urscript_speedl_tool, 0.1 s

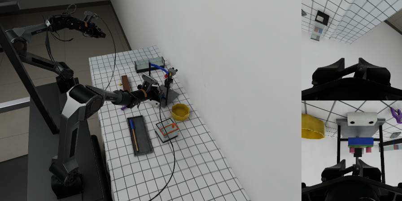R 40 716 764, 60 41 69, -76 0 66, 28. L -277 582 1083, 53 63 57, -77 7 63, 27. Camera 836, 0 72 69, 100 0 0

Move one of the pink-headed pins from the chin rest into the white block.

speedl(in_tool([0.017, -0.003, 0.040, 0.00, 0.00, 0.00]), a=5) # right
rq_move(183) # right
speedl(in_tool([0.000, 0.000, 0.000, 0.00, 0.00, 0.00]), a=5) # left
rq_move(183) # left
